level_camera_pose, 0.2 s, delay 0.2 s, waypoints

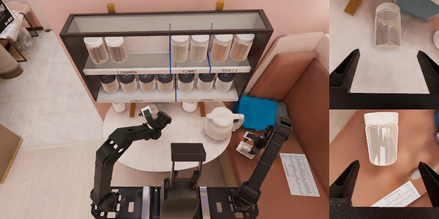R 546 1175 506, 0 96 29, 61 -23 76, 99. L -88 898 541, -13 66 74, 91 -21 34, 98. Camera 1320, -2 82 57, 100 3 0
R636794377500596529561477576099 L478725385487566574591479534098

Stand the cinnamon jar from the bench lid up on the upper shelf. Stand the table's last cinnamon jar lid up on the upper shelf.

R636798375499596527561479576099 L480728384488566574592479534100
